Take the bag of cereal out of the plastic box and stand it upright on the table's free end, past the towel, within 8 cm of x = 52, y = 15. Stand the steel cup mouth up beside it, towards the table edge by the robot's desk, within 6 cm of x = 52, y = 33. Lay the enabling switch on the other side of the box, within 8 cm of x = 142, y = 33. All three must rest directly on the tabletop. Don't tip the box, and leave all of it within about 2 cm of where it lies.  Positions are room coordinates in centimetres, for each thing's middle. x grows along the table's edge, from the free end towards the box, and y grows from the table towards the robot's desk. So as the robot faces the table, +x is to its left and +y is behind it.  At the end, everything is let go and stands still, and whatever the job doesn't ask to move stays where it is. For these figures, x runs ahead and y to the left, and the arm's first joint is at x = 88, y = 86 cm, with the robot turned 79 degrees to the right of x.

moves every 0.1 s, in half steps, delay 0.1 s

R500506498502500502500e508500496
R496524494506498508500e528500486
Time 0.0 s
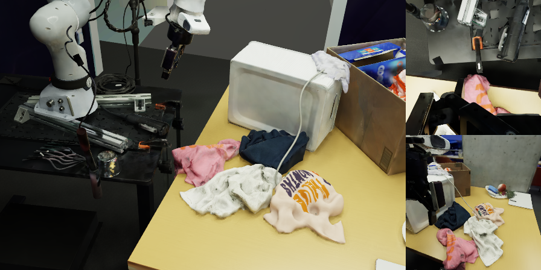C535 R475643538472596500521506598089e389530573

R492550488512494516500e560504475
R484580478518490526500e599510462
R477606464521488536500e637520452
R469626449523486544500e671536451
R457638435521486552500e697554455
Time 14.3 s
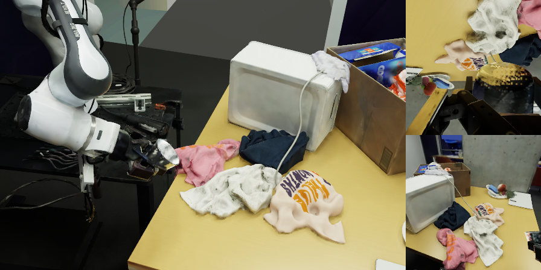C535 R476660454574560531474483595070e392549523

R494498472484508488490e470504495
R498508484490506494490e480504496
R500514492494504496490
R500516496496504498490
R500516498
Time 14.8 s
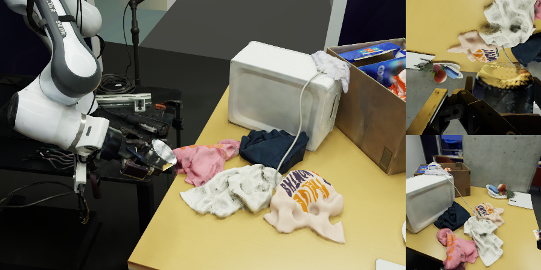C535 R475657449580556522477493597070e387549523

R498516496
R498512498
R498508498
R498504498
hold
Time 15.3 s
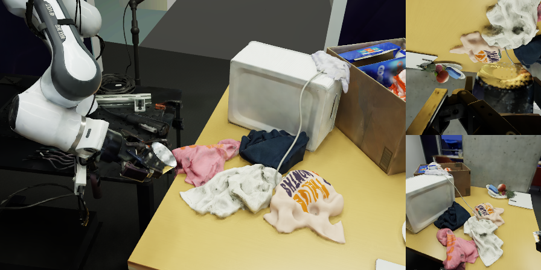C535 R475659449580556520479495598070e386550522

hold
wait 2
R504528500500502492490
R504556498500504484490
R506578498502504478490
R506596498502504472490
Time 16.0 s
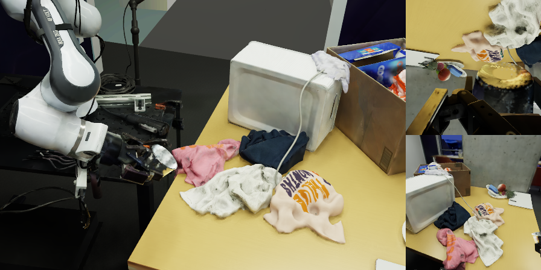C535 R476662449583553519480496598070e385552520

R508602494503504470490
R510596490503506470490
R512594484503506468490
R516592480503506468490
R516588480503506468490
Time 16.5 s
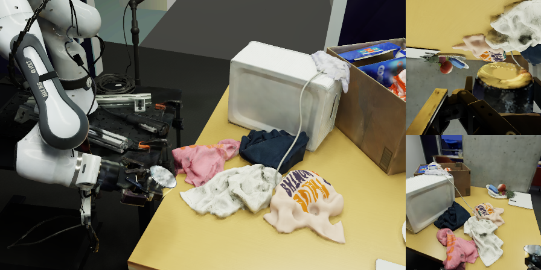C535 R476680450591539517483498598070e379566509

R516590480503506468490
R516592482503504466490
R514586484503504466490
R512580484503502470490e471638463
R508572486502502474490e474626474
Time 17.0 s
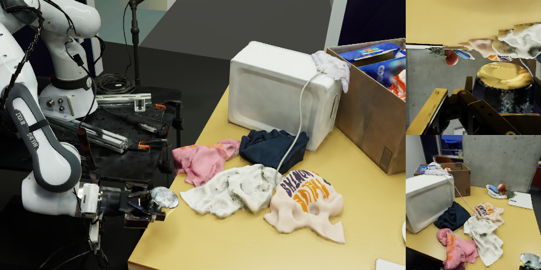C535 R478697449596524513487499599070e373586500

R506560490502500478490
R506538494500498484490
R506530498500494488490
R506524500500492490490
R506522504500492492490e488552498
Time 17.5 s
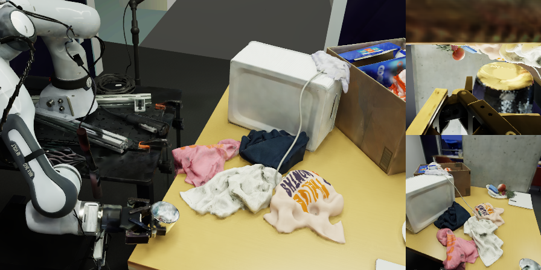C535 R478706447598515509491499600070e370601497

R506520506500492494490e486548500
R504522508502492494490
R502526506502494496490
R502530504504496498490
R504532506504494498490
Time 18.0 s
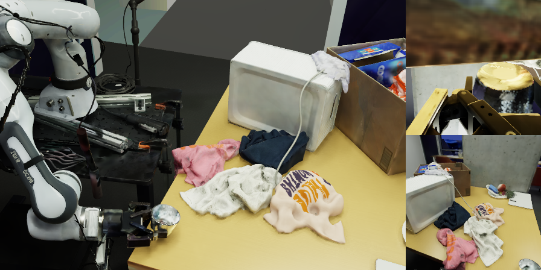C535 R479708446599512510490501599070e368607497

R504526508504494498490e488542502
R502522508502494500490e488536502
R502516508504494500490
R498514508506494500490
R498514508506494502490
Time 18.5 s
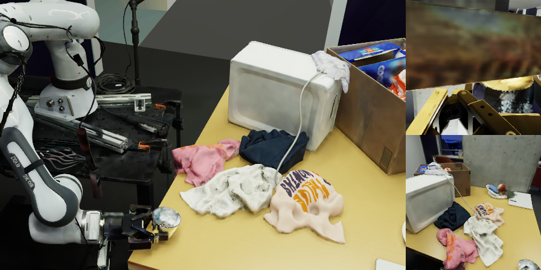C535 R480710446599510510490502599070e367611497

R500514508506494502490
R502510508506496502490
R502508506
R502504504
hold
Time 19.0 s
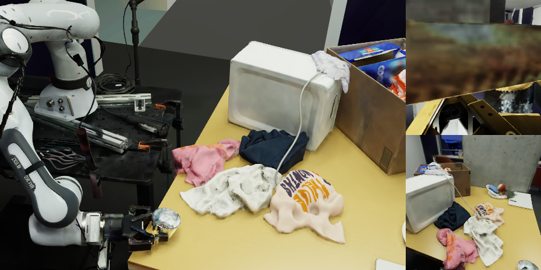C535 R480712447599511512488500599070e366613497

hold
hold
hold
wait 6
R500502502498498500519
R500502502498498500519
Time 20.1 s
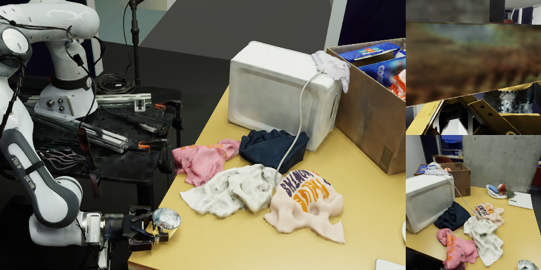C535 R480712447599511512488499599070e366613497

R500502502498498500519
R498500500500500500512
hold
R498496498
R498496498
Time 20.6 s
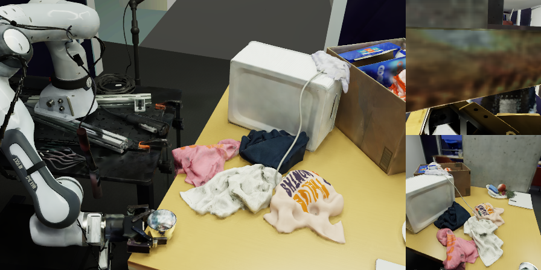C535 R480712447599511513487499599089e367613497

R498496500
R498496500
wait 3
R470490495498500504500
R442482491498500508500
R422460491498498520500
R412436498497496532500
R436410513499492544500e487328530
R464396525499490556500e517298538
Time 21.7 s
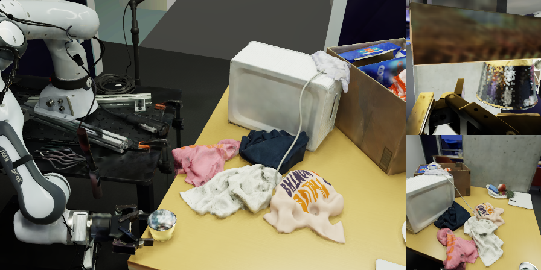C535 R470708443598516511489500599089e364605499

R487392534499488566500
R499392542497488570500
R503398548495488572500
R503404550493490572500
R505410552489490572500
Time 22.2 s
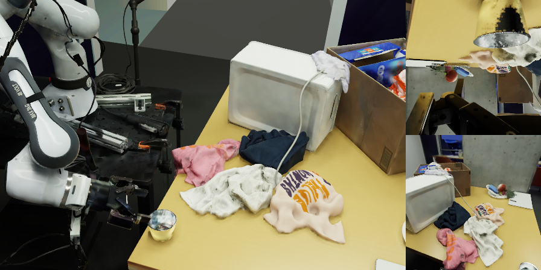C535 R470687444587545517482497598089e371574506

R507414554487492570500
R511420558483492568500
R513424560479492566500
R519428564475492564500
R525430564473492562500
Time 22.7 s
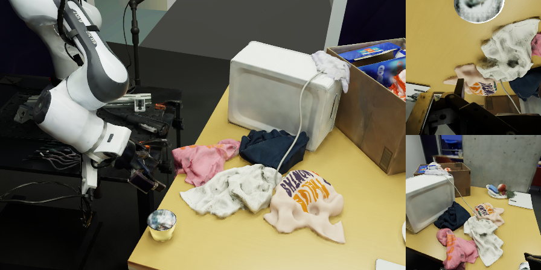C535 R476672452566572520475495597089e387552520

R529432565471490560500
R533430563471490556500
R535430561471490554500
R537430561471490552500
R537428565473490552500
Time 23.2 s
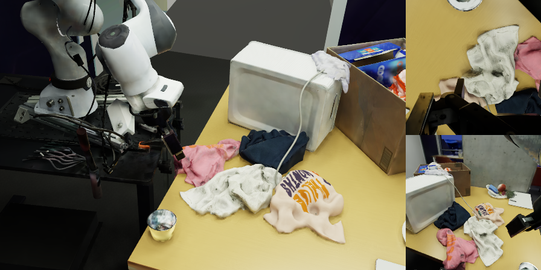C535 R485659464535593513467499594089e401540538

R543426565473488550500
R551422565473486546500
R559422567473484544500
R561432567477482538500
R563442567479480532500
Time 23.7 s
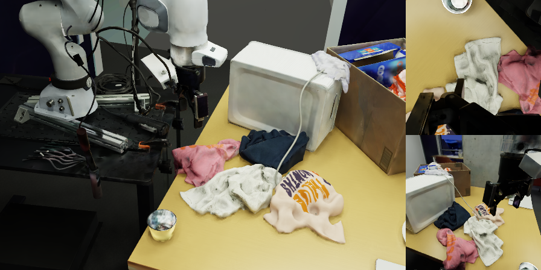C535 R493646477502600500457501590089e407536550

R561450563482480526500
R561458563484480522500
R563464565486478518500
R569468569488476516500
R559480551492482510500
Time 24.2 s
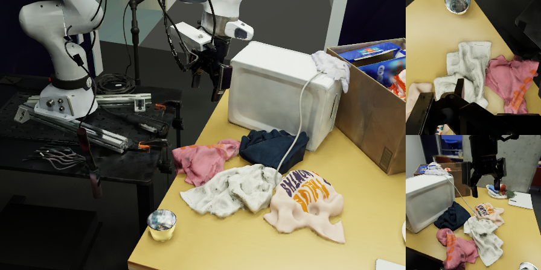C535 R502635492483598486443502582089e411536555

R559484555494480508500
R561488557494478506500
R567486569494474506500
R559490559494478504500
R559490565496476502500
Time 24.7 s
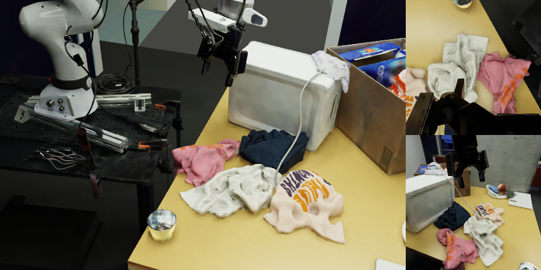C535 R509631502478595480434501575089e414536556

R561492569496474500500
R565492577496470500500
R555496563498474500500
R555494567498472500500
R559494569500470500500
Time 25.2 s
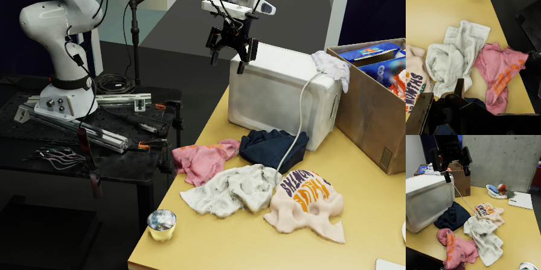C535 R517628515480594473424502565089e416536558

R565492579500466500500
R557494565500472500500
R557494569500470500500
R559492573500468500500
R565492581500464502500
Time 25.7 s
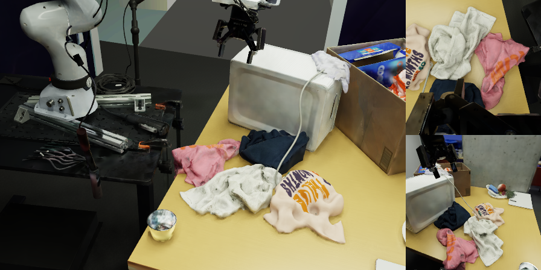C535 R524627528483593468415502552089e419537560

R557494569500470502500
R559494573500470500500
R561494575502468500500
R567492583502464500500
R557494569502470500500
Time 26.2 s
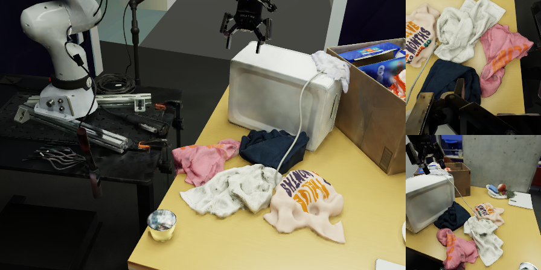C535 R531625541487592463407502537089e422538560

R557496575500470500500
R559496579500468502500
R564496589498466502500
R557498575500472500500
R559500579500472500500
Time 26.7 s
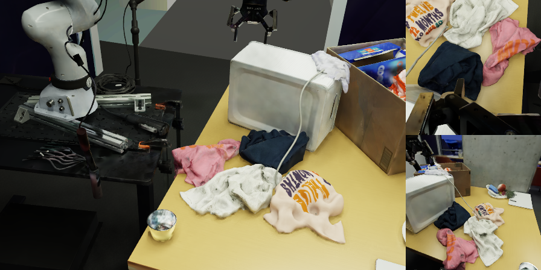C535 R538623554492591459402502522089e427541561

R559502581498470500500
R564502591496468500500
R555502579498474500500
R555504583498474498500
R557504585496474498500
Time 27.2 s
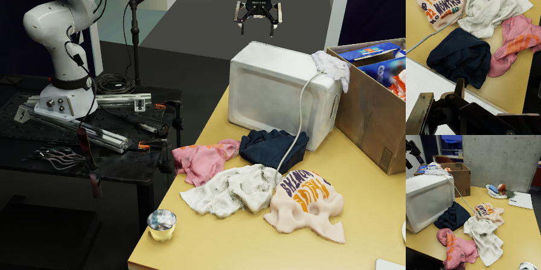C535 R545623566498589454400502508089e433544563

R560506593494470498500
R551508579496476500500
R553510583496476498500
R555512585494476498500
R560512593492474496500
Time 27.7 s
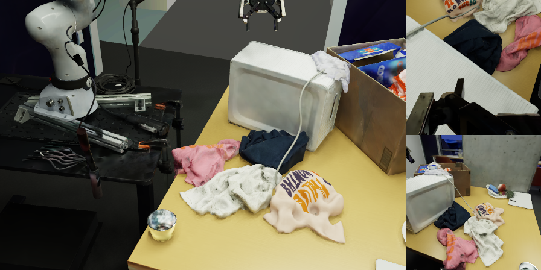C535 R552623579505586449400503495089e439548567

R551512579494478498500
R551516583492478498500
R553516585492478496500
R556518595490476496500
R549516581492480498500
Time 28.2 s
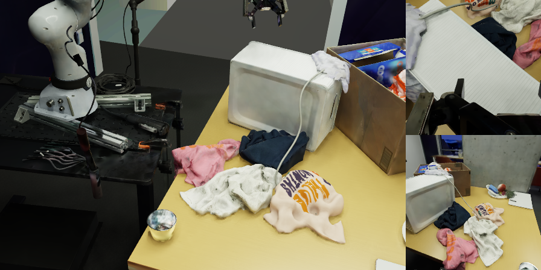C535 R558624592514581443402505483089e445552573

R548518587492480498500
R550518589490478496500
R556520597488476496500
R547520583492480498500
R547526585490482498500
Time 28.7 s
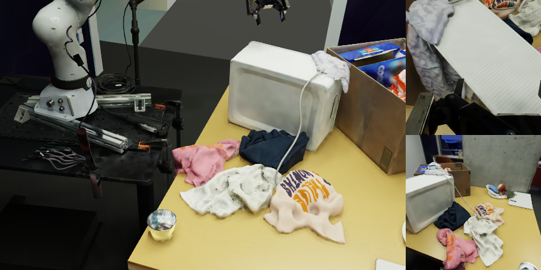C535 R564626606523575438404506472089e451558581

R548530587490482496500
R554534595486480494500
R545532581490484496500
R537552573490492492500
R533570563492500488500
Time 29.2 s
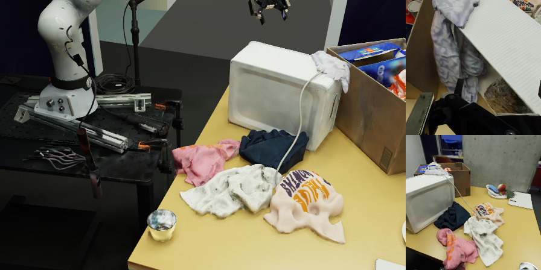C535 R570628618531569434407507464089e455565590

R533586561492506482500
R525602548494514476500
R517612538496522472500
R512604528498522474500
R508604520500526472500
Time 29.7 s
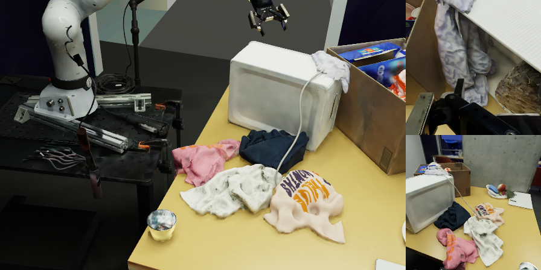C535 R572643625534559427406516470089e459577600

R504602516503528470500
R504586514504524474500
R500590514507526470500
R498594512509530468500
R500576514508524474500
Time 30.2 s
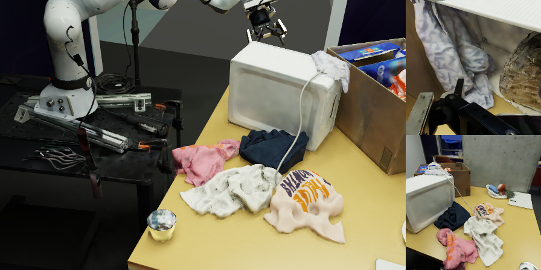C535 R571658624529553421406532486089e461588606

R498576514508524474500
R498574514508522476500
R496572512508522476500
R498558514508516482500
R498556514508514484500
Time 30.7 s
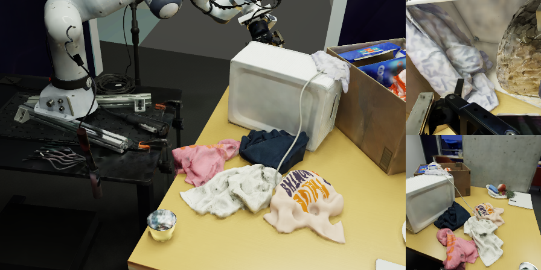C535 R570668623525551418411546502089e462597610

R498550514508512486500
R496548514508512488500
R496548514506510490500
R494546516506510490500
R494546516506510490500
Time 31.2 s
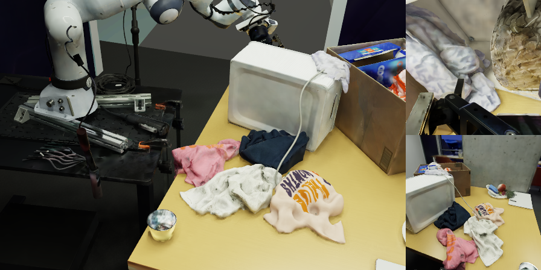C535 R570672622523551417416553509089e462602611

R494546516508510490500
R494546514508508492500
R494540514508506496500
R496534514506504498500
R496530516506502500500
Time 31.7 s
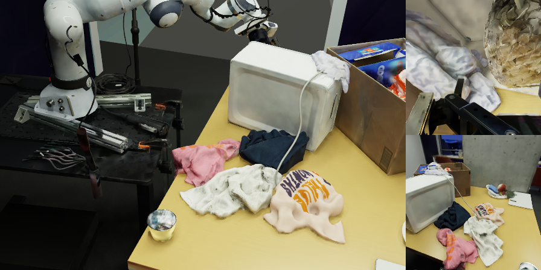C535 R569675622521551416419557514089e462606613

R496528518
R494528518
R494528516
R496526514
R498520510
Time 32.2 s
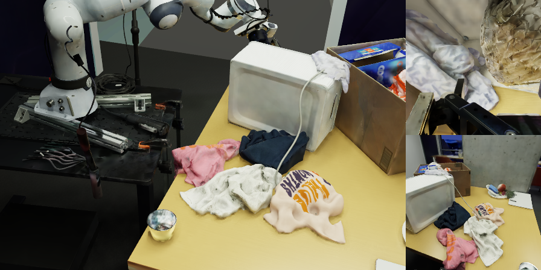C535 R569677623521551417419557515089e462607614

R502512506
R504504502
R506500500
R506500500
R504500500
